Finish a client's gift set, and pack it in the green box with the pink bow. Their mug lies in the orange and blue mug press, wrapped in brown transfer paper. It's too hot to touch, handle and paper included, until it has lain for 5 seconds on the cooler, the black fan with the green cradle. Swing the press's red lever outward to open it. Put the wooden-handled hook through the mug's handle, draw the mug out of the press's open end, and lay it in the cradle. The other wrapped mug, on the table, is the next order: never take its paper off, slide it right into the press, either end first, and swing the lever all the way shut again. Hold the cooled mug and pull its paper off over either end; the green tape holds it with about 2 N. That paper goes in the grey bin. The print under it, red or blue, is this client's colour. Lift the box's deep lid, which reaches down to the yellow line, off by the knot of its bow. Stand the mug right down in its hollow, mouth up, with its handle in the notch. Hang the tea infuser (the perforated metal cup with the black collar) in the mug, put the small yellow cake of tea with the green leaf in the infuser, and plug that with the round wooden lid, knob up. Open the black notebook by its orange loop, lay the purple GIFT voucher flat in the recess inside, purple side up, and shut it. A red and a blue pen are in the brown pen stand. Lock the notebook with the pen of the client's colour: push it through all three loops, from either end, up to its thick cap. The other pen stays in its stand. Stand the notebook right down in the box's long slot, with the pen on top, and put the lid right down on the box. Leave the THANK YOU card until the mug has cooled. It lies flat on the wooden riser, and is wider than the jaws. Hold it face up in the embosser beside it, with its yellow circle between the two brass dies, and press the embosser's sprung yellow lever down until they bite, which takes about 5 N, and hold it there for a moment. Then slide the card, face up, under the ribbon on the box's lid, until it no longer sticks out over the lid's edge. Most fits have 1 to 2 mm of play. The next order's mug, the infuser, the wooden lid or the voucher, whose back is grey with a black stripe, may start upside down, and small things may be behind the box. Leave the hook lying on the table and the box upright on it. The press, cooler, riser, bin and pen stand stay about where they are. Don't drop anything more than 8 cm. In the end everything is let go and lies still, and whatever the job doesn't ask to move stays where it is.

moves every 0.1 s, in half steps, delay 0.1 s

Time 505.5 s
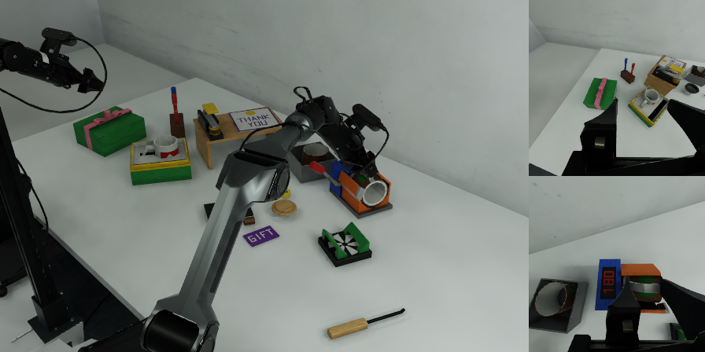C532 R556656507556577531545503411049 L393618540539558572587501451082

R500500500503494503500
R501500501503494503500
R500500503501494504500
R500500503503494503500
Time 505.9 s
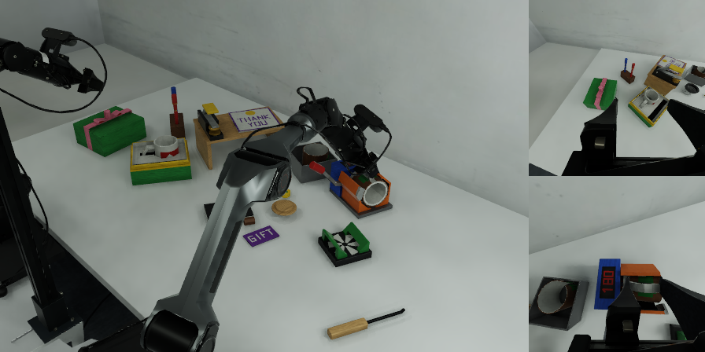C532 R557656507554577533547505412049 L393618540539558572587501451082

R500500503503494503500
R500500503503494503500
R500500503501494501500
R499500504503494503500
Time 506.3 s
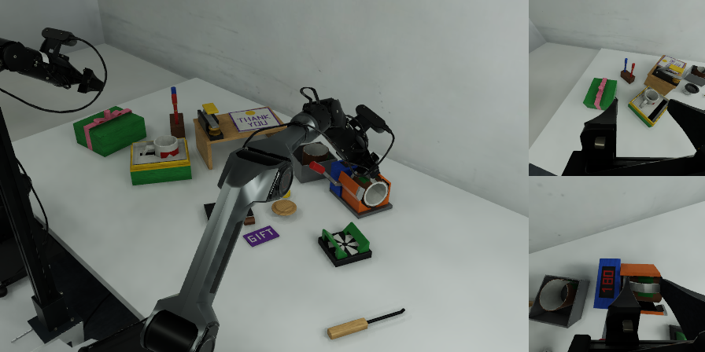C532 R557656507552578535549507413049 L393618540539558572587501451082

R499500504
R499500504
R497500506
R497500506
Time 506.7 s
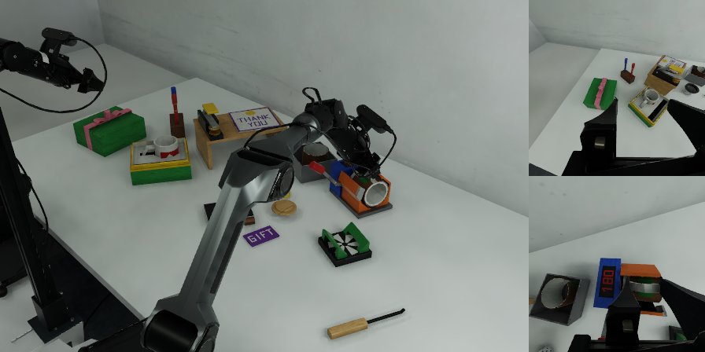C532 R557656507550578536550508414049 L393618540539558572587501451082

R497500508
R497500508
R499500507
R499500507
R499500507
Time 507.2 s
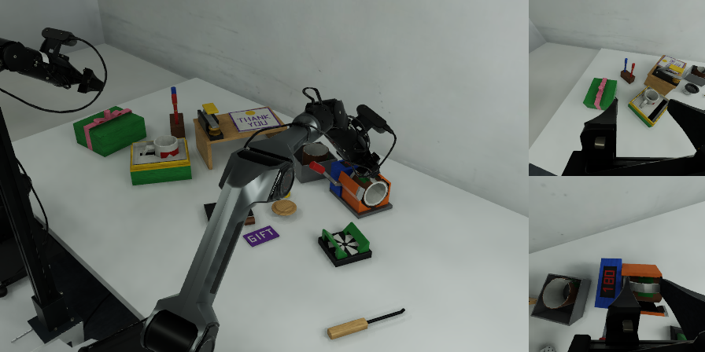C532 R557656508550578537550509414049 L393618540539558572587501451082

R499500507
R499500507
R499500507
R500504506
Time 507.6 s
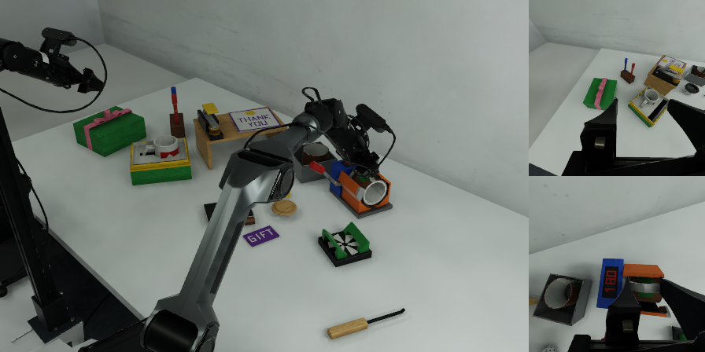C532 R557656508550578537550509414049 L393618540539558572587501451082

R501506504
R501506504
R501506504
R500506506
R500506506
R501506504
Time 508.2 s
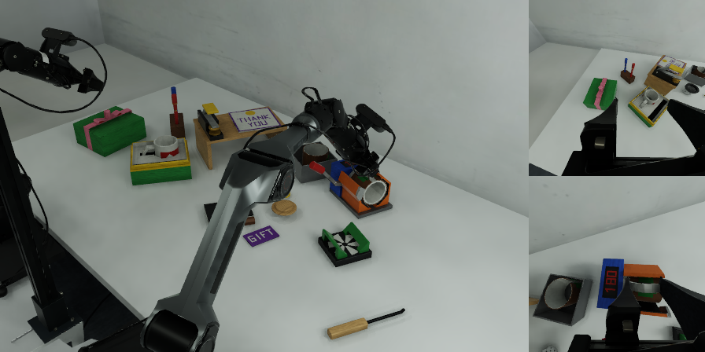C532 R557656508550578537550509414049 L393618540539558572587501451082

R500506503
R500504503
R500504503
R500504503
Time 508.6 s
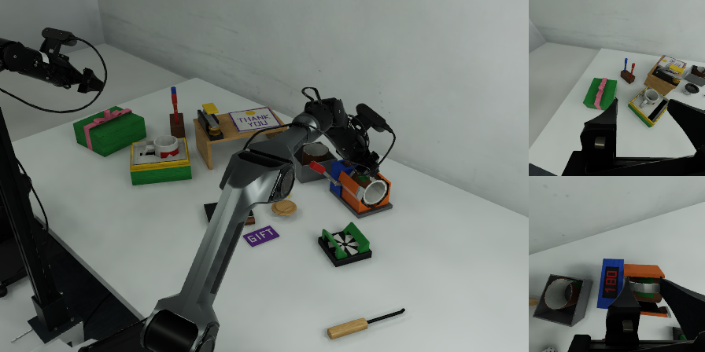C532 R557656509550578537550509414049 L393618540539558572587501451082

R499504501
R499504501
R497504500
R497504500
R499504501
R499504501
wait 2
R499502499500498500514
R499504499500498500514
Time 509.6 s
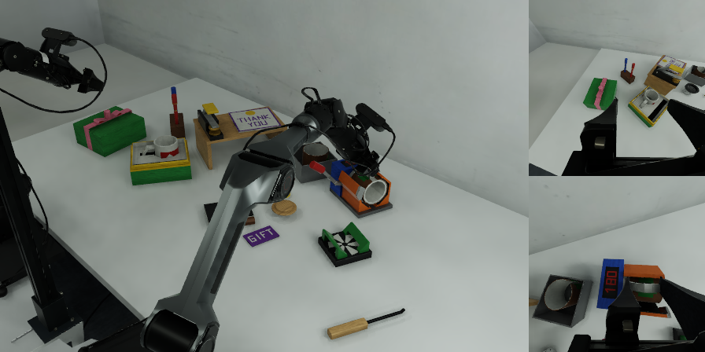C532 R557656509550578537551508414051 L393618540539558572587501451082

R499502499499500501509
R501490496
R503484494
R501486493
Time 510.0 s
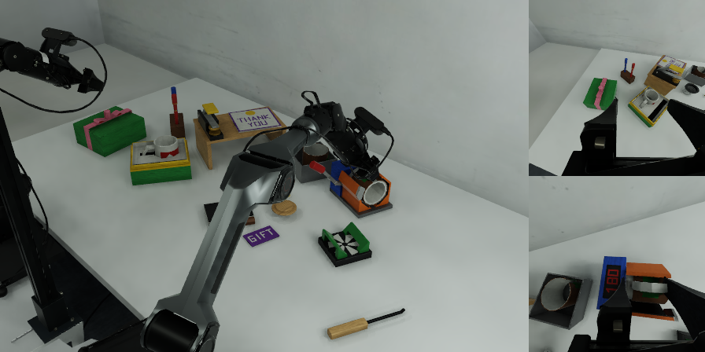C532 R557659510550578537551508415061 L393618540539558572587501451082

R494476489
R487466484
R479456479
R473450478
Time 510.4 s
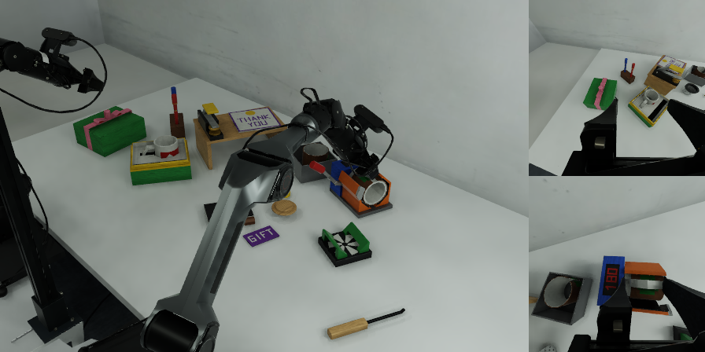C532 R556656508550579537551508414061 L393618540539558572587501451082

R462436478497502491500
R456422478493504482500
R448426478489508472494
R444434477489510463494
